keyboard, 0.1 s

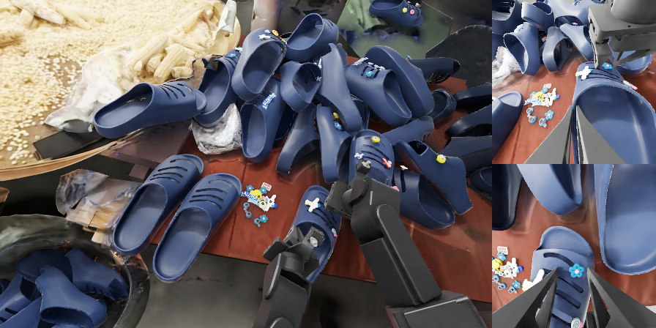R 307 575 243, 0 96 26, 93 10 -35, 44. L 188 569 173, 32 42 85, 89 16 -42, 6. Camera 645, 11 85 52, 99 -12 0

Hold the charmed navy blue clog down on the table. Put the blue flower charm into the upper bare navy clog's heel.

R> x44 L> x6
